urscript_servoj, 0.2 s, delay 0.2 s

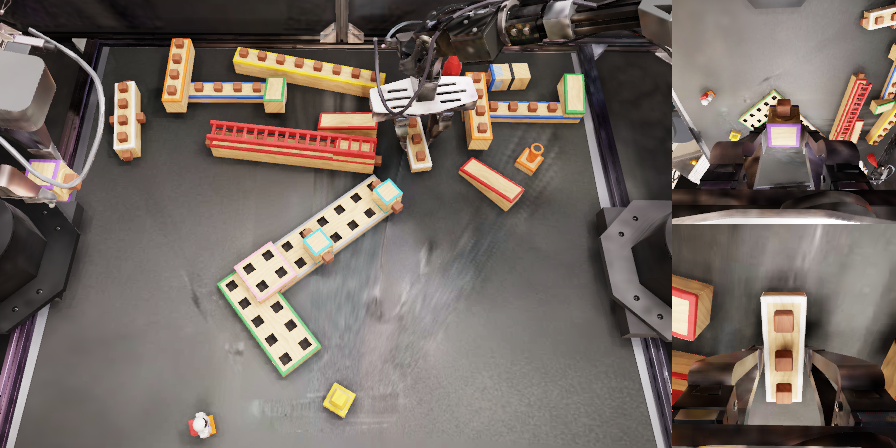R joints -32 24 12 0 56 50, 215 -121 15, -4 -2 -100, 15 -99 2, 31. L joints -10 -44 31 6 85 -9, -6 279 282, 3 -30 -95, 100 -4 4, 31. Camera -254 2 729, 41 0 -91, 1 -100 0
servoj([-0.5592, 0.4237, 0.2107, 0.0027, 0.9723, 0.8695]) # right
rq_move(139) # right
servoj([-0.1791, -0.7690, 0.5408, 0.1060, 1.4913, -0.1656]) # left
rq_move(141) # left

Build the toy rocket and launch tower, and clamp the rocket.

servoj([-0.6126, 0.3541, 0.1778, 0.3935, 1.2792, 0.5091]) # right
rq_move(255) # right
servoj([-0.2047, -0.5537, 0.4286, 0.3308, 1.5035, 0.2491]) # left
rq_move(255) # left
